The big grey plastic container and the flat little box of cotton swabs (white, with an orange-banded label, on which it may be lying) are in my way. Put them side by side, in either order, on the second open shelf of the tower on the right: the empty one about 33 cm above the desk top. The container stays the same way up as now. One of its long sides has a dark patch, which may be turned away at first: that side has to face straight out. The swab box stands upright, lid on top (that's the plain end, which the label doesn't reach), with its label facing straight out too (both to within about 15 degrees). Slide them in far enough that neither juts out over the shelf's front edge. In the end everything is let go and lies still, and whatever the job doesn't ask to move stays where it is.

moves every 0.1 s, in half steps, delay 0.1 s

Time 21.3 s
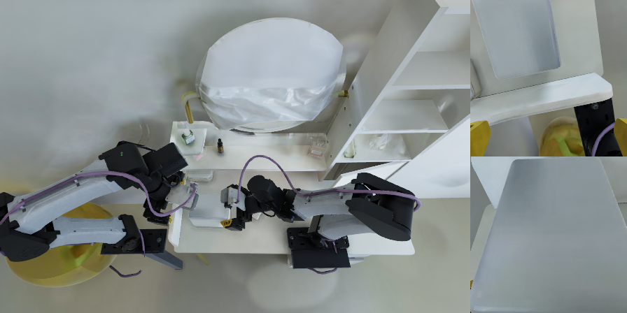C559 R487700318415552503503499600085 L454674314519598495480499402094

R503456504497502496490
R493436507501502504490
R486440511502502508490
R482446512504502511490
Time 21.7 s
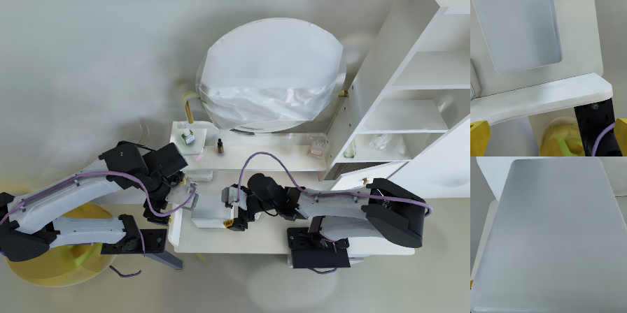C559 R489697317417556502503501600085 L454674314519598495480499402094

R484458511504502511490
R486462511504502509490
R484460511504502511490
R482456512505502513490
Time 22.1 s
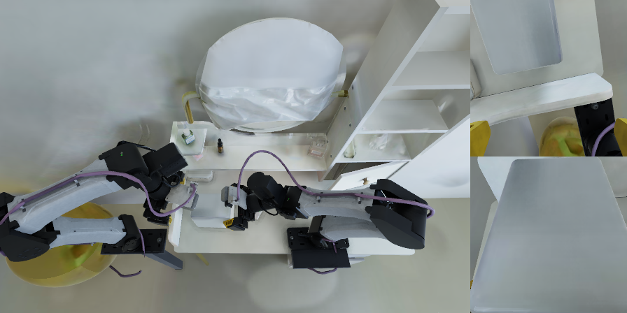C559 R489697317418557502503502600085 L454674314519598495480499402094

R482458512505502513490
R486468509504502511490
R493482506502502508490
R497492505
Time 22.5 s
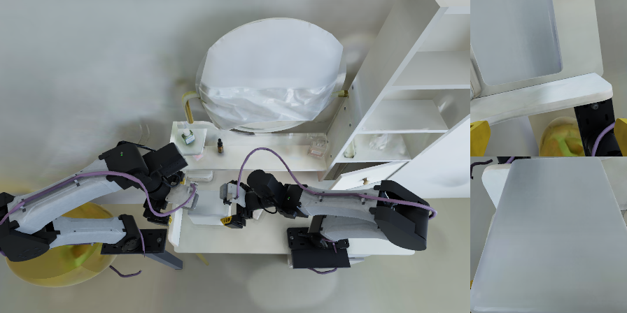C559 R487692318415553503504500600085 L454674314519598495480499402094

R498496502
R498498500
hold
hold
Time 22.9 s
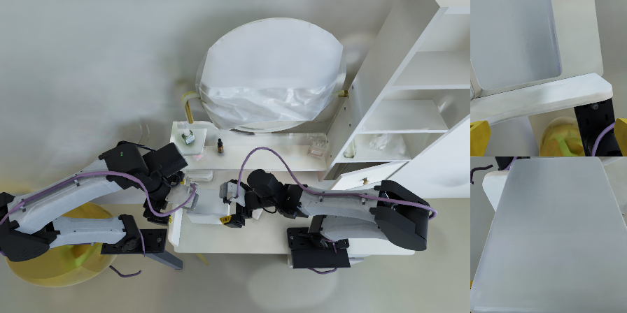C559 R487691318414551504504500600085 L454674314519598495480499402094

R502504500
R502506498
R504506497
R504506499
R504506499
R504506497
R512510500496502493490
R522514500496506489490
R541510502492512483490
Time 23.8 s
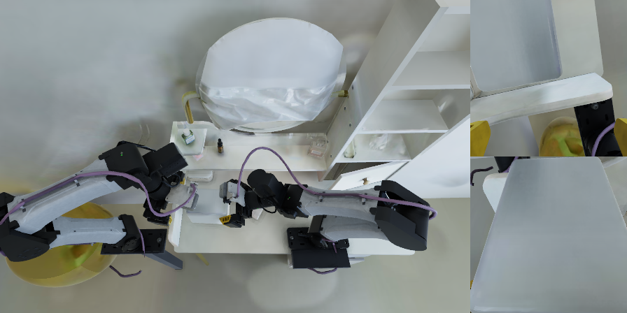C559 R487691318414551504504500600085 L454674314519598495480499402094

R558504506492520479490
R580490512489528478490
R591480516489534478490
R601466516489538478490
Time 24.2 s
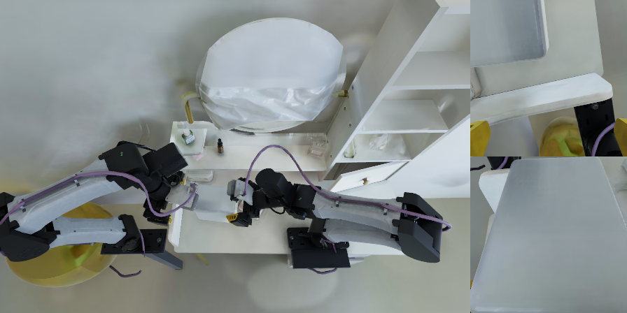C559 R496687320417554512516501599085 L454674314519598495480499402094

R605456515490540480490
R615450513490542480490
R625452511490546480490
R634452505490548480490
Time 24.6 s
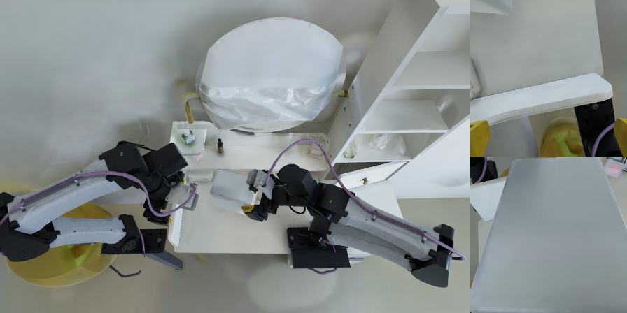C559 R511674323421554529536502593085 L454674314519598495480499402094

R636452499490550482490
R640458494492552481490
R639462490492554483490
R626472487493550485490
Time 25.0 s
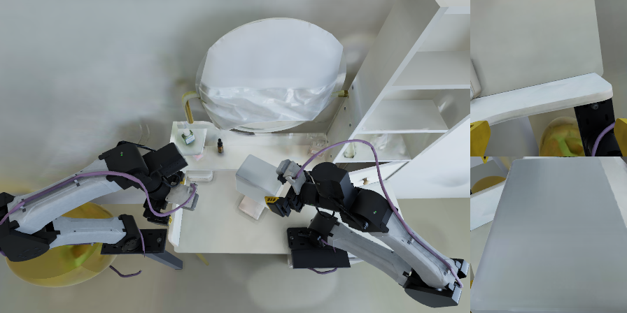C559 R530661324431554548558501581085 L454674314519598495480499402094

R615478485495546487490
R595488485495538487490
R591482484496538489490
R591472486500540492490
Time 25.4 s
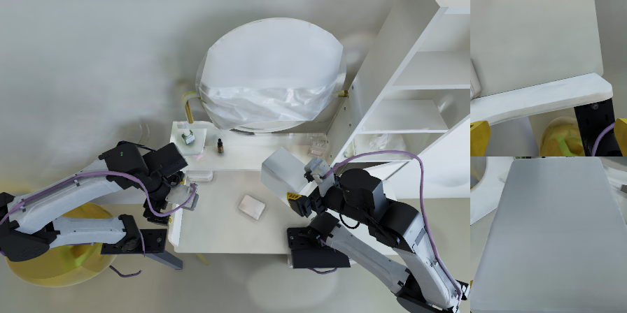C559 R544656322443555561573500568085 L454674314519598495480499402094

R589466488503546493490
R587466488505550493490
R578476490502552491490
R567480488500550490490
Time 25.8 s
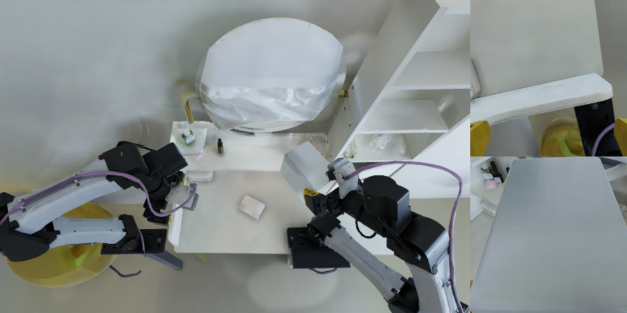C559 R556649320461552576588499547085 L454674314519598495480499402094

R559484488500550490490
R551484488502548489490
R542484487502546487490
R536484488500544488490
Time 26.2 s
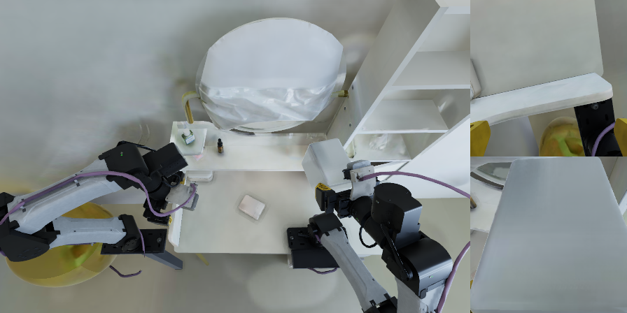C559 R566645319488550586599496516085 L454674314519598495480499402094

R532482487500542488490
R527480490500540490490
R525480493498540490490
R524478495496540491490
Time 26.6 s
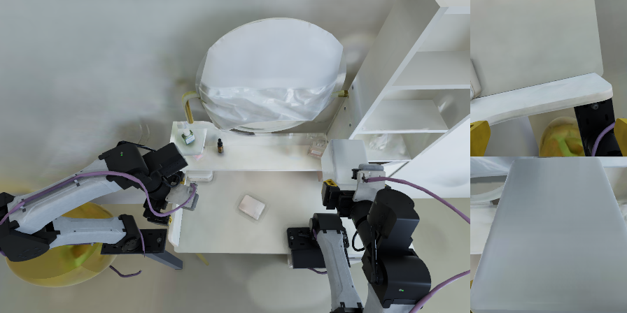C559 R571641317515546587599493487085 L454674314519598495480499402094

R522472500496540491490
R521470502494538493490
R524464507495538495490
R527458511497538495490
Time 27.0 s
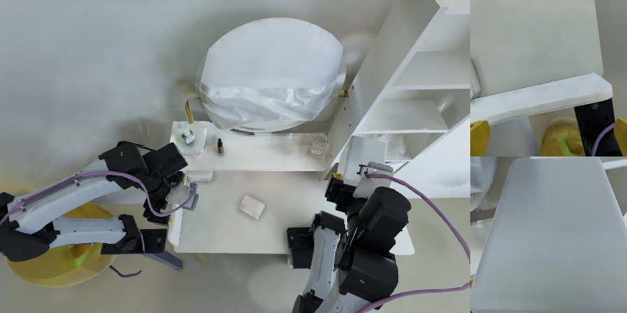C559 R575636316540544580591490460085 L454674314519598495480499402094

R538452515495540497490
R548444517496540499490
R563434518495538503490
R575428515495540505490
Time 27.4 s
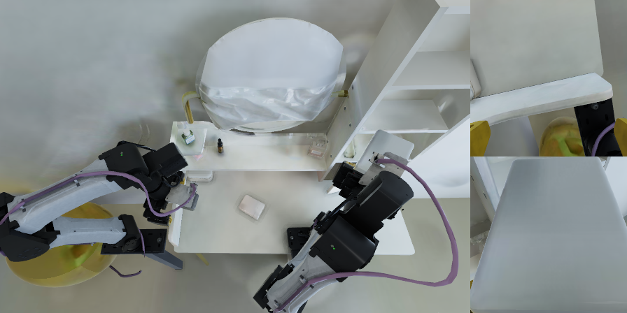C559 R582628316561545566576490436085 L454674314519598495480499402094

R581416526498530511490
R582406534500522512490
R572428553504504511490
R564458563502494512490
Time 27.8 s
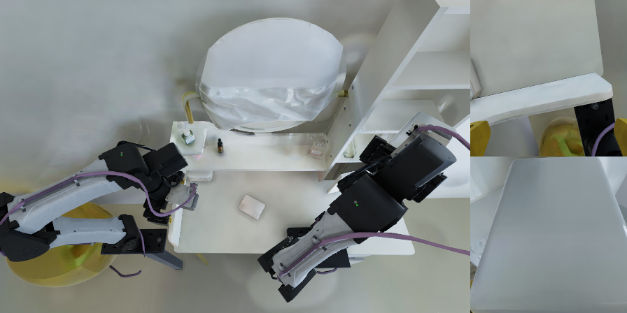C559 R595612322566547559569493428085 L454674314519598495480499402094

R551482559502488510490
R548484566503480505490
R550482574506474499490
R535484562505476497490
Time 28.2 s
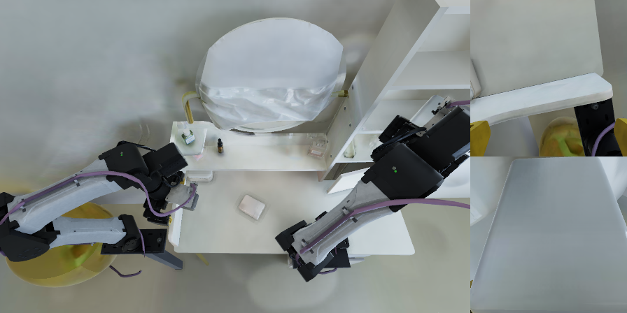C559 R603612331560551562572499431085 L454674314519598495480499402094

R535488562503476495490
R537494562501478496490
R528498549501482496490
R528506549500482498490
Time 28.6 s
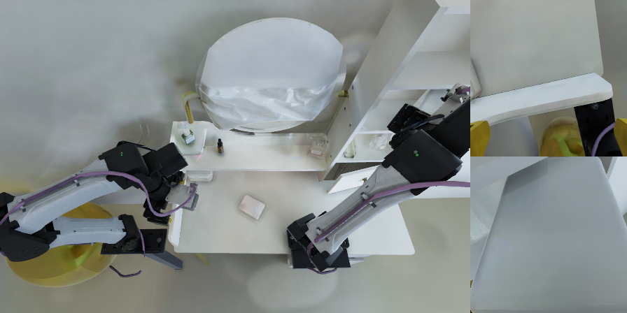C559 R608611339555550567578500437085 L454674314519598495480499402094

R526508546500482498490
R520504539499484496490
R520506539499486496490
R517508535500488498490
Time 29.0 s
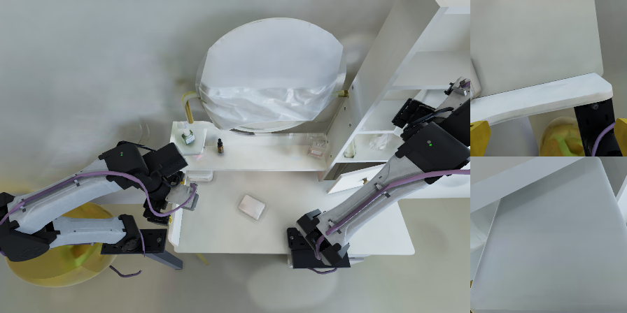C559 R612612343551550570581500441085 L454674314519598495480499402094

R514508530500488498490
R511510524500490498490
R509512523500492498490
R508518521498492498490
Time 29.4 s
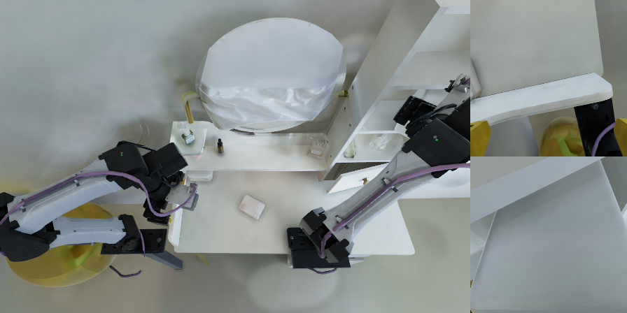C559 R614614346549551571582500443085 L454674314519598495480499402094

R506510517498494498490
R505510513498494498490
R502512512498494498490
R502512510
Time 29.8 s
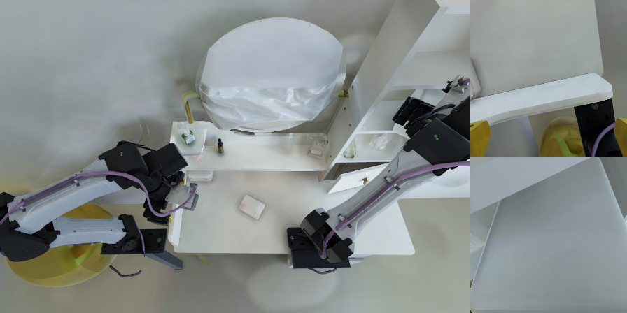C559 R615616348548551571583501444085 L454674314519598495480499402094

R500508508
R499500506
R499500506
R497500507
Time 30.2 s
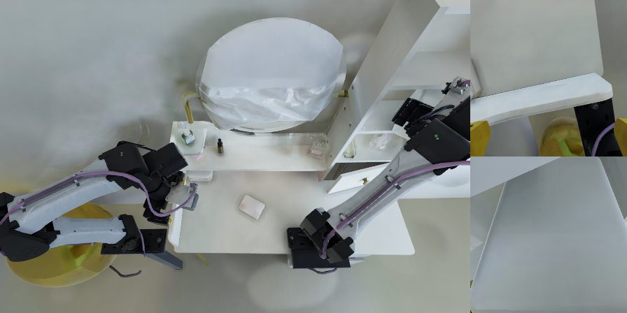C559 R615617348548552571583501444085 L454674314519598495480499402094

R497500507
R499500506
R501502504
hold
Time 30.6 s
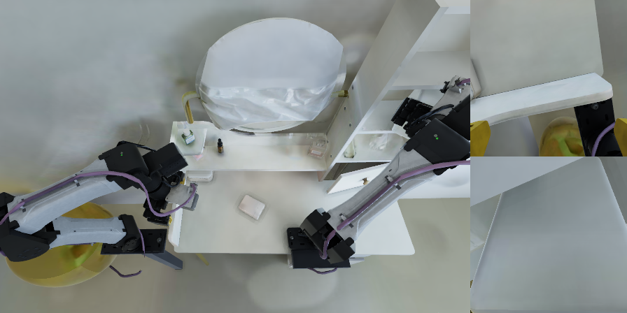C559 R615617349547551572584499446085 L454674314519598495480499402094

hold
R501508504
R501512506
R501510504500502502514
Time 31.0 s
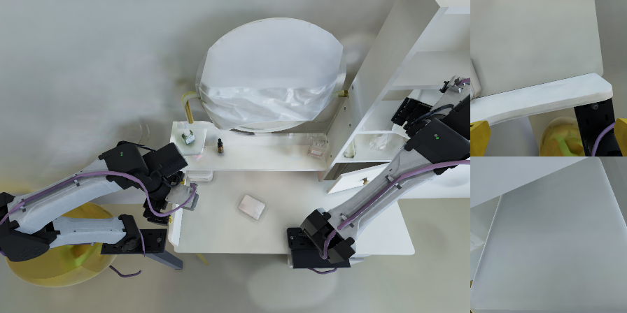C559 R615618349546552572585499447085 L454674314519598495480499402094

R500504500500502500510
R499500496500504500509
R496510493497504505500
R496518491495504507500
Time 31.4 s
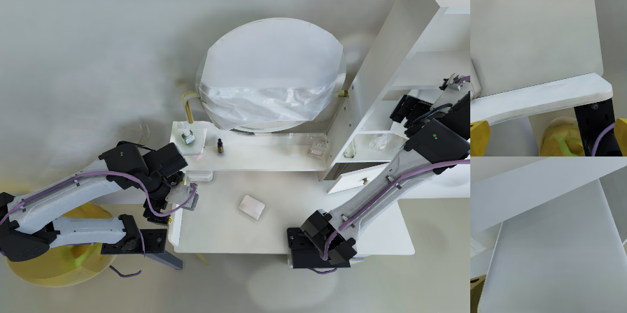C559 R616616351547548574585497448093 L454674314519598495480499402094

R496522489494504509500
R498514492499504504500
R502506498506504501500
R504496499517502492500
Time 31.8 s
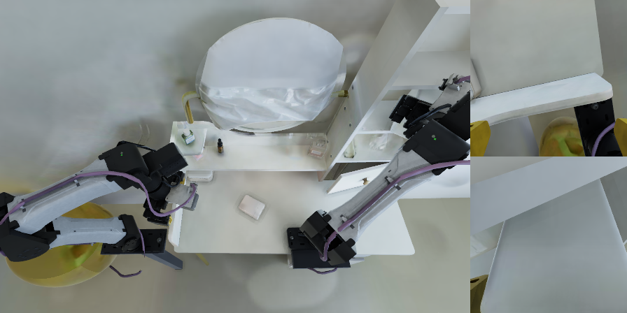C559 R615617350547548574585498447093 L454674314519598495480499402094

R507484503527502484500
R505480503538500476500
R505476503547500470500
R504478501549500470500
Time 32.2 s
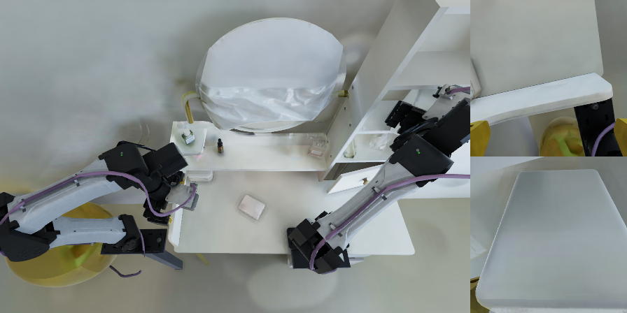C559 R614619350551534579584499446093 L454674314519598495480499402094

R504474501549500470500
R502470500547498470500
R504476501541498473500
R502478500536500476500
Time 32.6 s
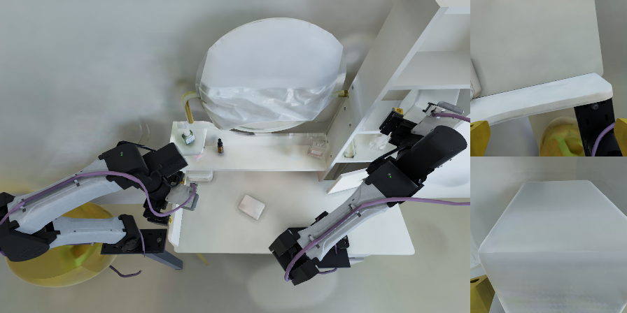C559 R614621349554510584584499446093 L454674314519598495480499402094

R500476500534500477500
R500478498529500480500
R501484496525500485500
R501486496520500488500
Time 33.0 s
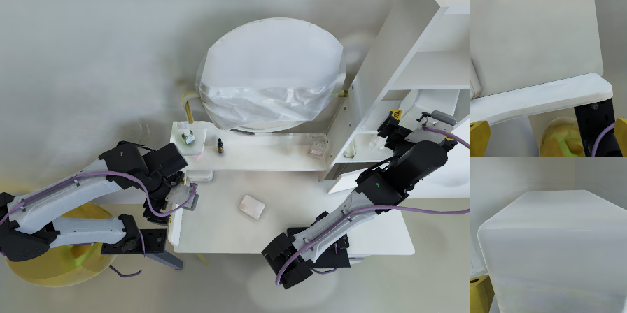C559 R614622350554495584584499446093 L454674314519598495480499402094

R501490496516500491500
R502492498511502494500
R502496498507502496500
R501498496506502499474
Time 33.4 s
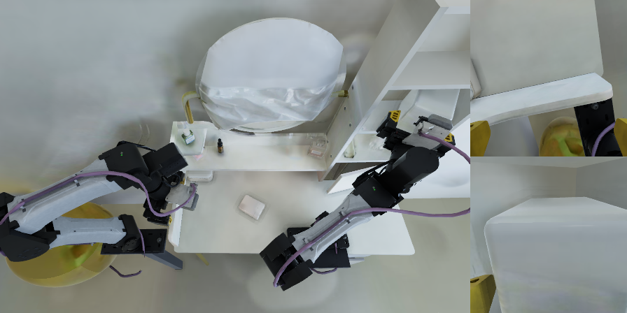C559 R614621350553488584585499447093 L454674314519598495480499402094

R505500495504502499474
R505500497502502502483
R504500497500502502483
R504500497500502500483
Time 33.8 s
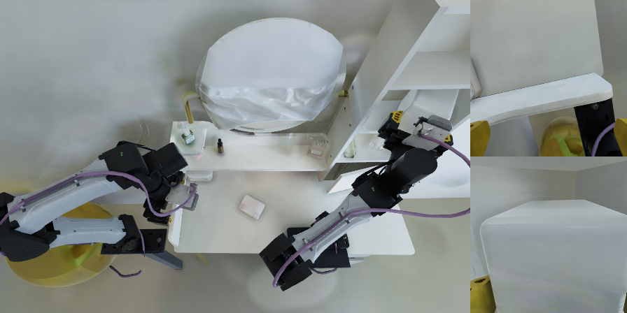C559 R614621350553487584585499447085 L454674314519598495480499402094

R509502494500508502490
R514502491500514502490
R518502488500524502490
R522500485500532502490
R518498486500538500490
R517494484500544500490
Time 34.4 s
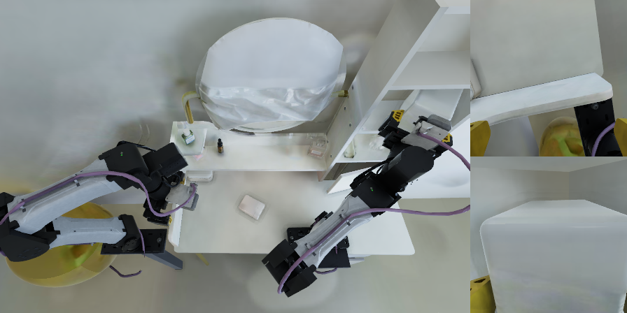C559 R614621350559487579580501440085 L454674314519598495480499402094

R515492483500546498490
R514488481500548498490
R514486479500548498490
R514482481502548498490
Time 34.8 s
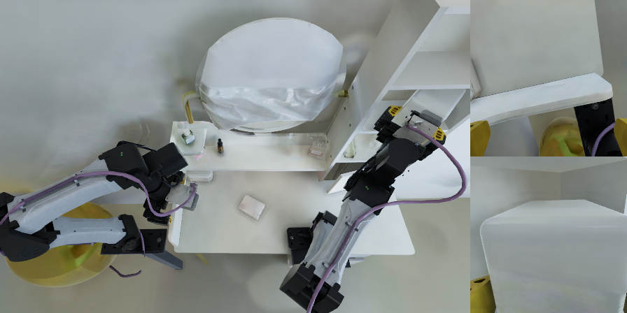C559 R613621351570487570571500430085 L454674314519598495480499402094

R517482484502546498490
R518484486504546497490
R518484486504542499490
R514486487504540499490
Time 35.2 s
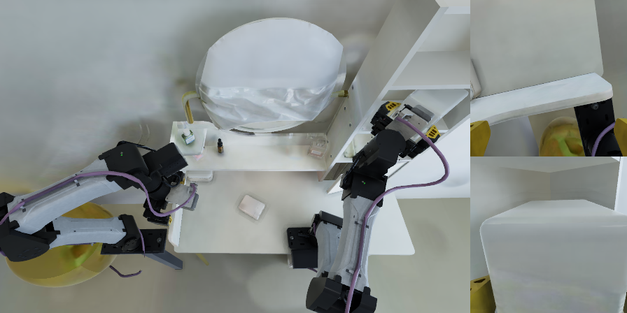C559 R613621353580487559559500420085 L454674314519598495480499402094

R512488489502536500490
R510488490502532500490
R509490492502526498490
R505492495500522498490
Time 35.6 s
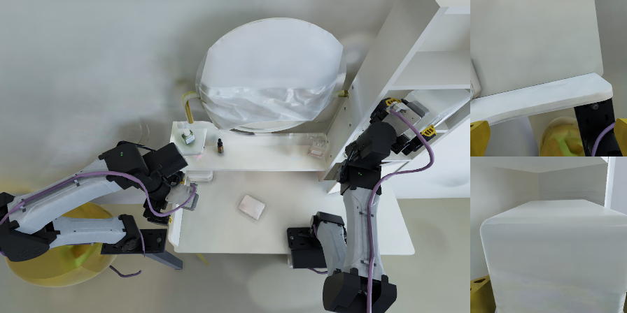C559 R613621354586486549549500413085 L454674314519598495480499402094

R504494497500516498490
R500496500500512500490
R502496500498508500514
R500494498498506500510
